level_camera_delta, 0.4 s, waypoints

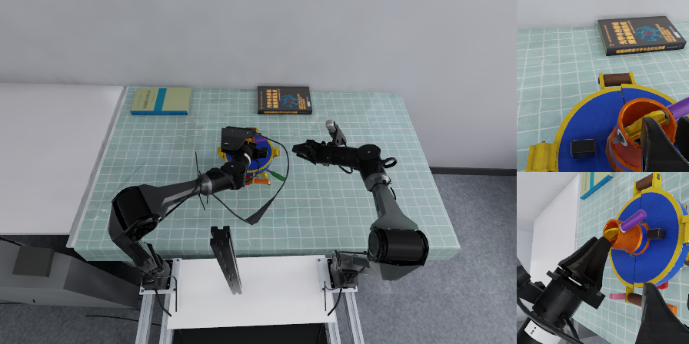R 139 698 507, -75 48 45, 56 83 6, 25. L -21 734 565, 15 49 86, 99 -1 -16, 18. Camera 968, 1 85 52, 100 -2 0

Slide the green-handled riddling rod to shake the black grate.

R500500500500500500501 L499489484500500500499
